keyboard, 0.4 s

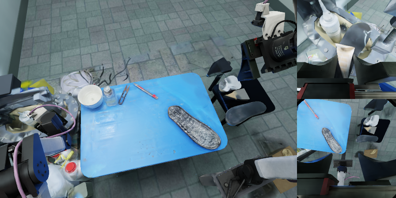R 319 382 297, -18 89 42, 94 3 34, 87. L -495 761 268, -75 40 53, 58 2 81, 52. Camera 860, 0 88 47, 100 0 0

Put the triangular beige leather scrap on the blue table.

L> r11 s3 x41
